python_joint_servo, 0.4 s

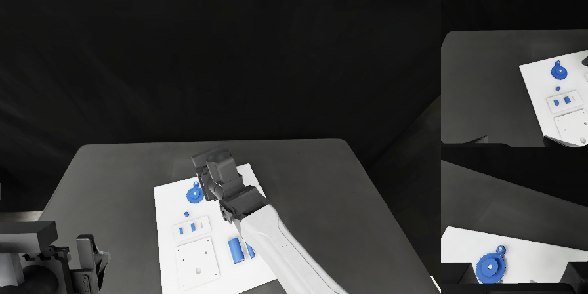R joints 24 130 112 -21 0 0, 550 -2 103, 71 32 -63, 41 -91 0, 34. L joints -1 72 72 -40 0 1, 341 243 228, 76 -2 -65, -3 -100 0, 74. Camera 269 -7 642, 63 -4 -77, -6 -100 1
right.servo_j([0.427, 2.275, 1.950, -0.361, 0.005, -0.002])
right.gripper.move(0.034)
left.servo_j([-0.021, 1.258, 1.253, -0.705, 0.004, 0.012])
left.gripper.move(0.074)

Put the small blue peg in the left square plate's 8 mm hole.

right.servo_j([0.329, 2.235, 1.993, -0.582, 0.003, 0.023])
right.gripper.move(0.031)
